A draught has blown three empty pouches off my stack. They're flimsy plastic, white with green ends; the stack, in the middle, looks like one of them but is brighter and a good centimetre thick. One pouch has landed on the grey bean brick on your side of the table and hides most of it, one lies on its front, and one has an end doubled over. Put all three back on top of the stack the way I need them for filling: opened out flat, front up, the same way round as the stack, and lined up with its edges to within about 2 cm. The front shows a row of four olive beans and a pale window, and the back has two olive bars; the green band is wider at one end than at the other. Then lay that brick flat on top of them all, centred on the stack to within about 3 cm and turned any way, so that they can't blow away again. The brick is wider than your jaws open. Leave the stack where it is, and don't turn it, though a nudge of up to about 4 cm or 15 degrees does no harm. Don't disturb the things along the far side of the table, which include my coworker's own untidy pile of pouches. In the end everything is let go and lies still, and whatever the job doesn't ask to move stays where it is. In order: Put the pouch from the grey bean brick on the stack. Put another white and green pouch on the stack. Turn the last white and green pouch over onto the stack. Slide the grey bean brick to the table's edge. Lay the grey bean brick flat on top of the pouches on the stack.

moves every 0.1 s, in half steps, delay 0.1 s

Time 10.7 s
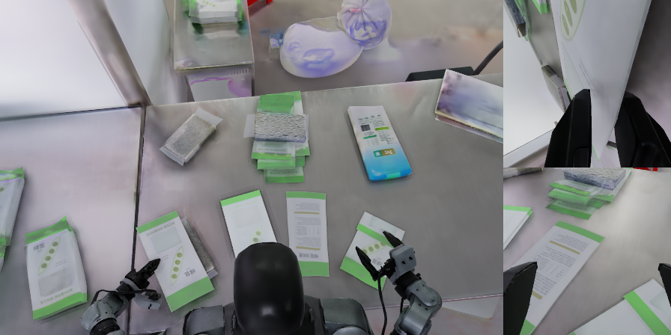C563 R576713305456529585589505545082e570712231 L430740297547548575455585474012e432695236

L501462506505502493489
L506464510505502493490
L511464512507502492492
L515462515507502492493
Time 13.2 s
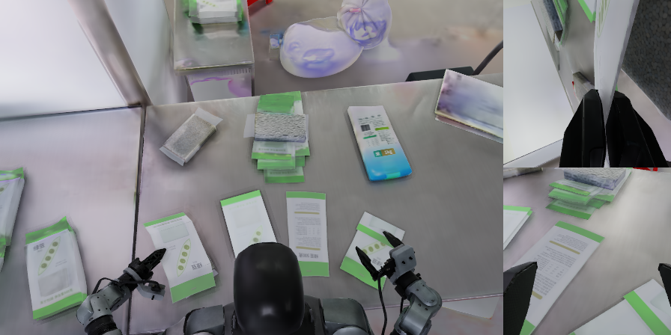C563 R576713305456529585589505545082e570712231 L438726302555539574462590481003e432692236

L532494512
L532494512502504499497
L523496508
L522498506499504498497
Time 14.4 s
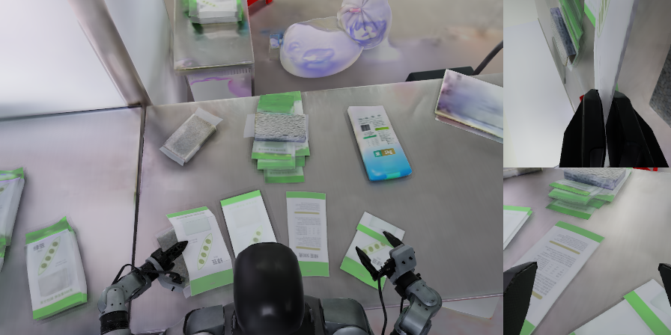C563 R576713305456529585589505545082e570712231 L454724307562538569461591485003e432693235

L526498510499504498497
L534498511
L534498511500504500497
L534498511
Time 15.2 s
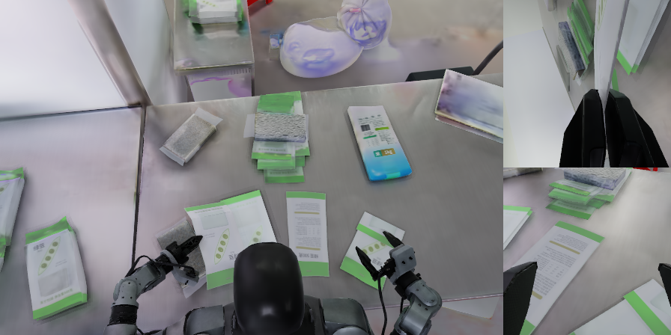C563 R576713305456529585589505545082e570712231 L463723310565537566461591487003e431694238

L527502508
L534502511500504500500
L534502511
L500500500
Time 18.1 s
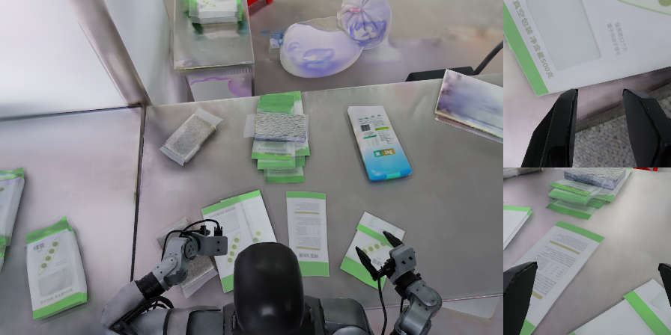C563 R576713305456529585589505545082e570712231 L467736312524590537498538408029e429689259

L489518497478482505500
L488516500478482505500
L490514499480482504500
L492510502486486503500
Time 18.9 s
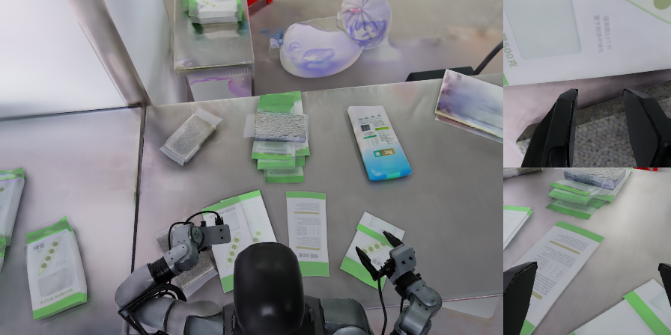C563 R576713305456529585589505545082e570712231 L466740311518597518514515402029e432694268

L491508505486486503500
L494506506486486503500
L495506507483484503500
L494506506489486504500
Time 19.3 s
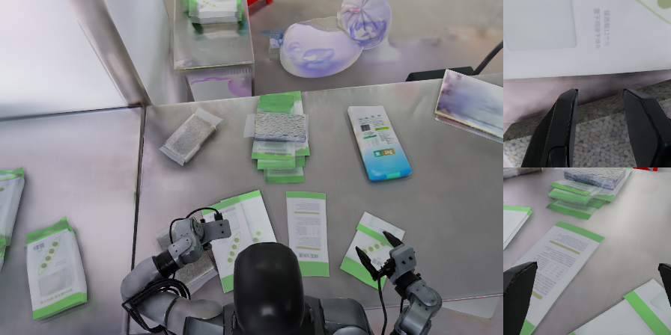C563 R576713305456529585589505545082e570712231 L465742311515599507524503403029e434695273

L497502506495492503500
L498498508
L499496510
L500494512
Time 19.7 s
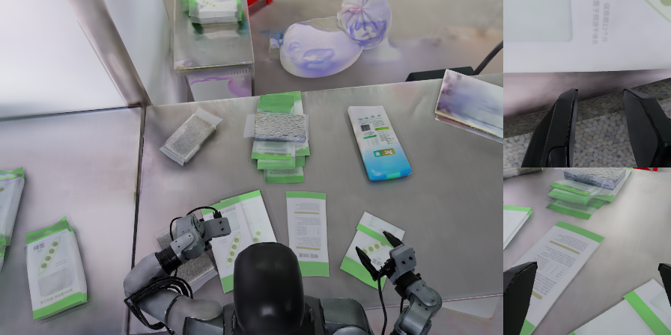C563 R576713305456529585589505545082e570712231 L464743310514599502528497404029e435695275

L500494512
L500494509
L500498504
hold
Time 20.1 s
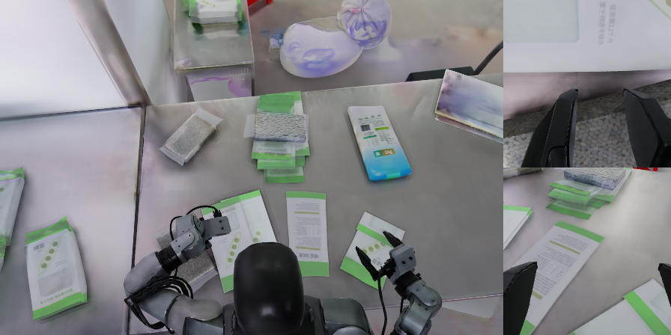C563 R576713305456529585589505545082e570712231 L464743311514599503528499404029e436695275

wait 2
L500508500
L500514500500498500500
L498520501500496500500
L497520499
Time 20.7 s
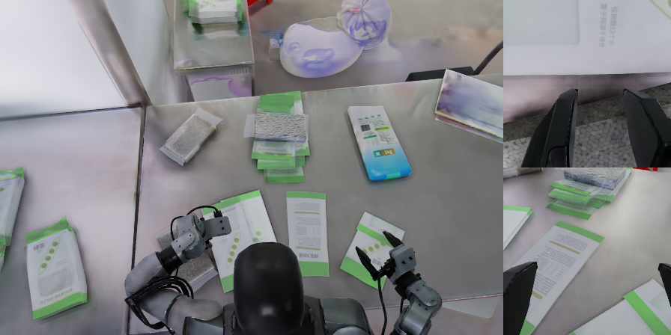C563 R576713305456529585589505545082e570712231 L465744311514599503528499404029e436696275

L496518500500494500500
L496516500
L497512502
L498512501
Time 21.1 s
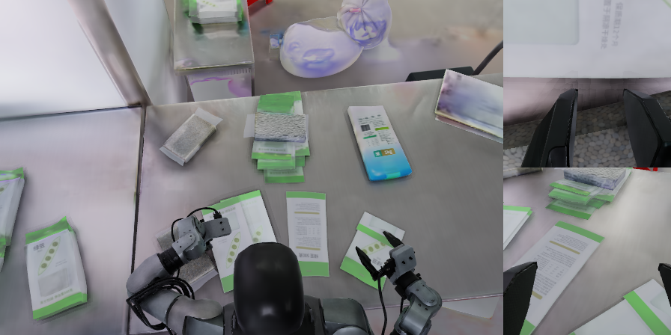C563 R576713305456529585589505545082e570712231 L464747311514599503531499405029e436698275

L498510501503496501500
L498512501
L498510501
L498508501
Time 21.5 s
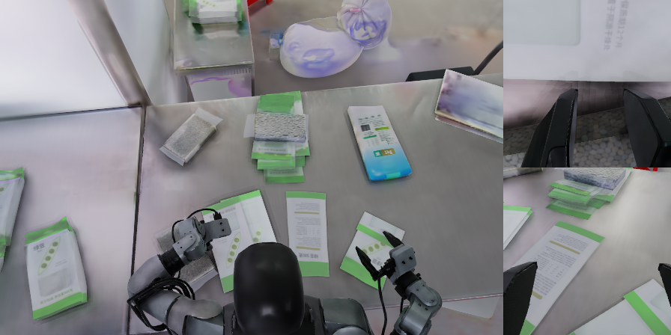C563 R576713305456529585589505545082e570712231 L464749311513599504532500405029e436699274

L497510499
L496512497
L496514497
L496512497
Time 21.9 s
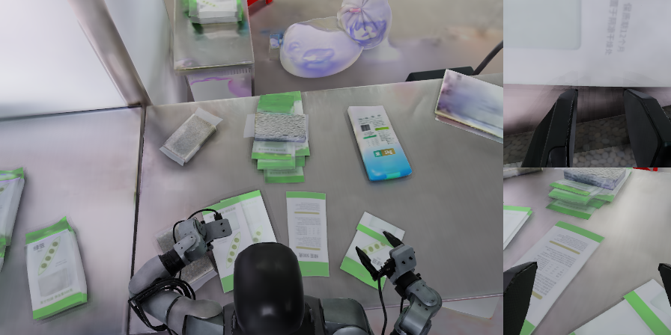C563 R576713305456529585589505545082e570712231 L464750311514599505532500405029e437700274

L496512497
L496512497
L496510497
L497508499
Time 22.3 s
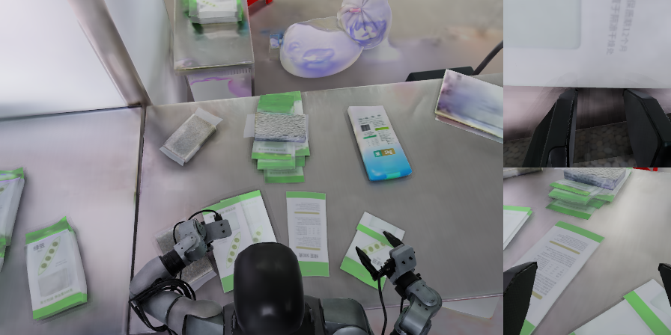C563 R576713305456529585589505545082e570712231 L464752311514599505532500405029e437701274

L496506497
L498506497
L498506497
L498506497
L498506497
L498506497
L498506497
L498506497
L498506497
L498506497
L498506497
L504508500
L512508500
L522506502498498497500
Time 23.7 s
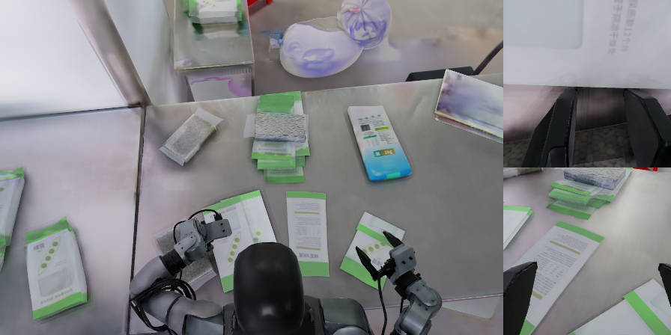C563 R576713305456529585589505545082e570712231 L465752312514599506532501405029e437701274

L527506499499500494500
L523506496496502493500
L523504496498502492500
L523504496498502492500
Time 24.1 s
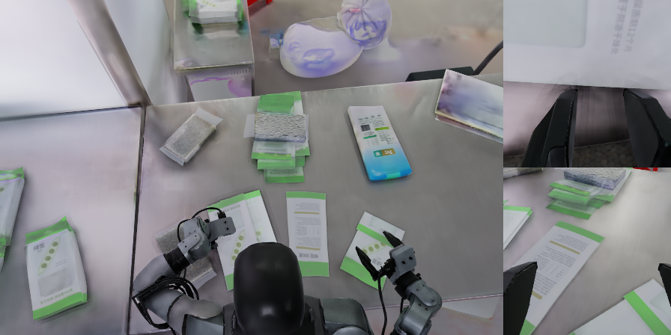C563 R576713305456529585589505545082e570712231 L467752314515599507533502406029e439702276

L527502499500504491500
L524500498498502492500
L518500495498502492500
L516500496499502494500
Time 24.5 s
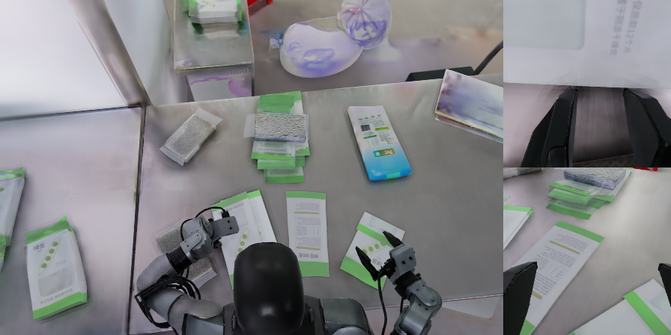C563 R576713305456529585589505545082e570712231 L471752314519598508532501405029e440703277

L515500498
L518498499500502496500
L516498500
L514498501500502496500
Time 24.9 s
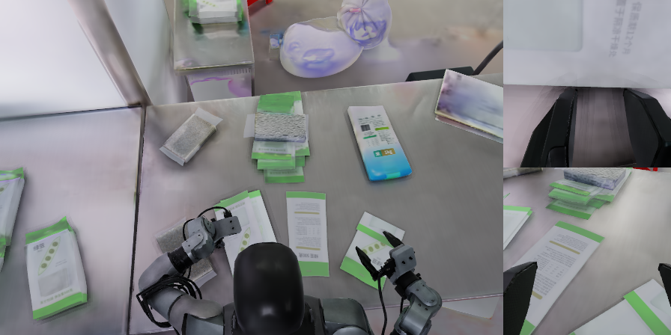C563 R576713305456529585589505545082e570712231 L473752314522597508531501405029e440704277

L514498501
L511498503
L513496502500502496500
L513496502
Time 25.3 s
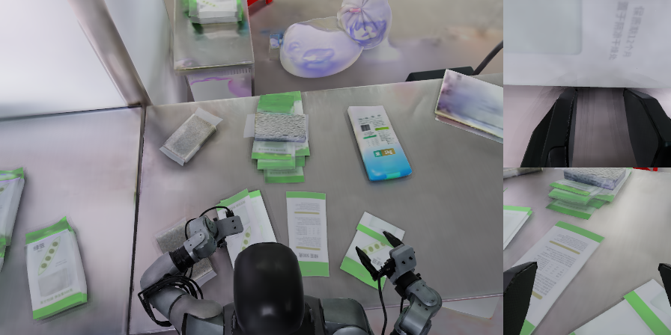C563 R576713305456529585589505545082e570712231 L475752315523597508531500405029e441705278

L514496501
L515496503500502496500
L512498500
L513498502
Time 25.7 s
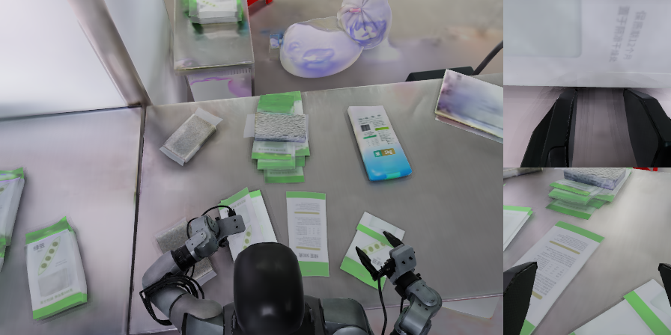C563 R576713305456529585589505545082e570712231 L477751315524597508530500405029e442705279

L515496503501502497500
L510498501
L506498499
L504498500
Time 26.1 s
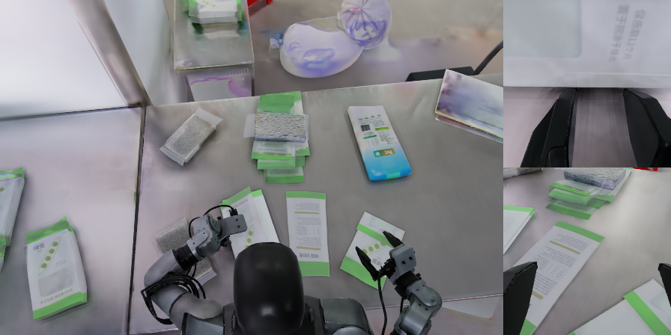C563 R576713305456529585589505545082e570712231 L479751316525596508530500405029e443705279

L504498500
L504498500
L503498498
L503498498
L503498498
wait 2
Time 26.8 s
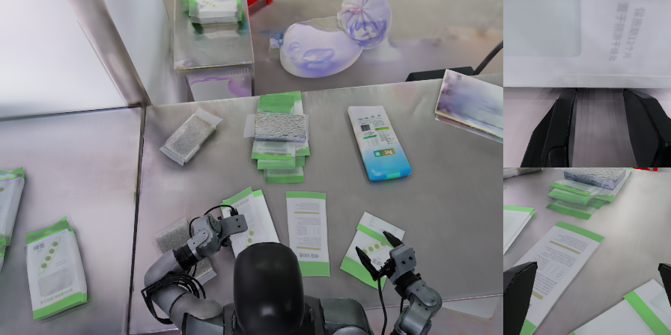C563 R576713305456529585589505545082e570712231 L479751316526596508530500404029e443705279

hold
hold
hold
hold
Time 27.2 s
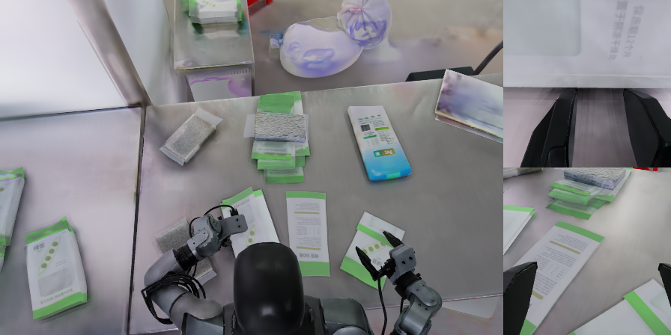C563 R576713305456529585589505545082e570712231 L479751316526596508530500404029e443705279

hold
hold
hold
hold
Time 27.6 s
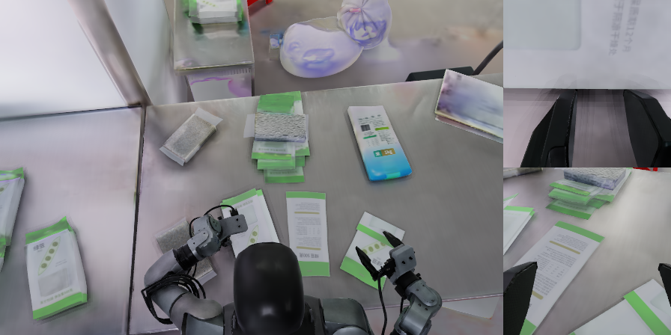C563 R576713305456529585589505545082e570712231 L479751316526596508530500404029e443705279

hold
hold
R501502502500494496460 L493490499500500500536
R500506504500490491460 L487480498499502503536
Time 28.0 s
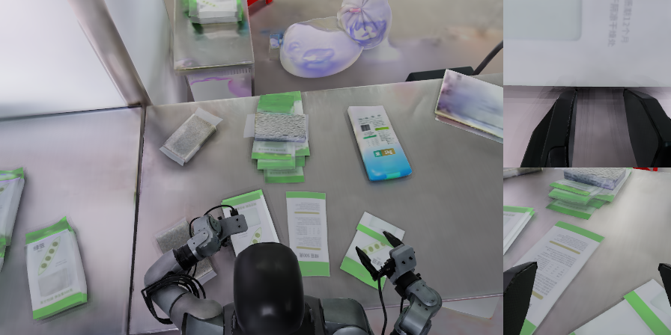C563 R576712305456529585589505545075e570712231 L479751316526596508529500404036e443705279

R501508506499486487460 L482472496499502503522
R501510506501486486474 L481470495500502504505
R502508503500488488486 L484478493
R502510503500488488495 L485476497499504503500
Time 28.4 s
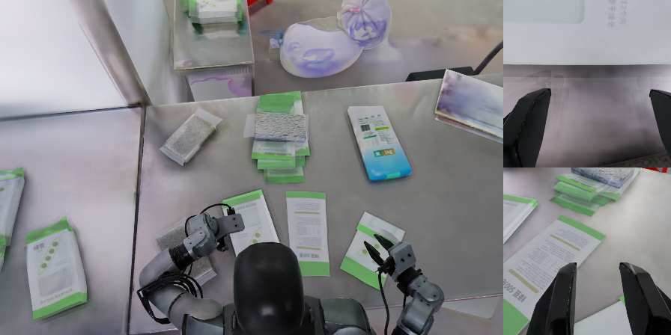C563 R576713306452531582586499551028e572711232 L476747315524597508528501404064e441702279

R501510506501484486500 L480476497498504505500
R500510509502482483500e525480504 L477474499499506507500
R501510506500484484500e523476501 L482482496498506505500
R500510504500482484500 L478486498498512505500
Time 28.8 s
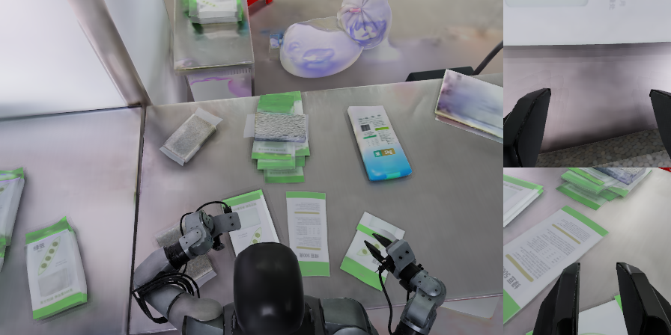C563 R577715307447535578581492558023e575710234 L473743315521597507526502403064e439698279

R500510509502480483500 L473486501500516509500
R502512508501480481500 L472488504502516508500
R502514508502476478500e527476515 L472492507503518510500
R503516510502472474500e531470519 L467496511505522509500
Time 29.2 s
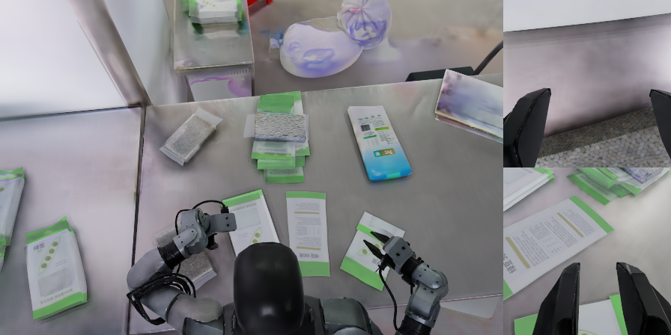C563 R576716308442541570571483569023e579707236 L469740315517598506517503401064e437694278

R504512507501480481500 L475498509504516507500e491476491
R502512508502480483500 L476500511504518507500e492476493
R502514508503474477500 L474502507502520508500
R504516511504468470500e528470530 L466504510503524510500
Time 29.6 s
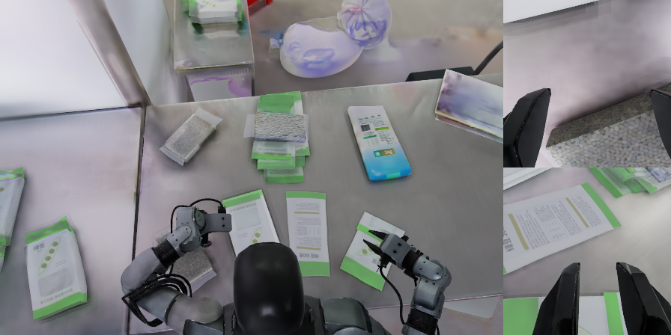C563 R577718310439548563559475577023e583704239 L465739317514599507507506400064e435691277

R506520510501468470500e530462529 L464500513505526509500
R506518510501468470500 L463498516506526510500
R504516511503470473500 L464498513506526510500
R506518510502468471500 L464500513506526510500
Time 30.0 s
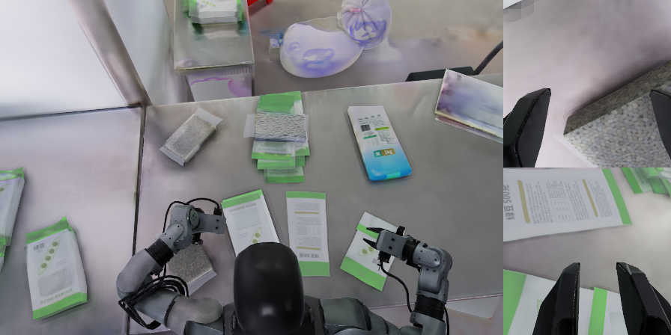C563 R577721312437560549534464587023e588698245 L460739319510599508489509401064e434688275

R506520510501468470500e519468538 L462498514506526510500
R509518511501468470500e519460538 L462500514506526510500
R506518510501468470500 L461500512506524510500
R503516514503470473500 L460498515507524512500
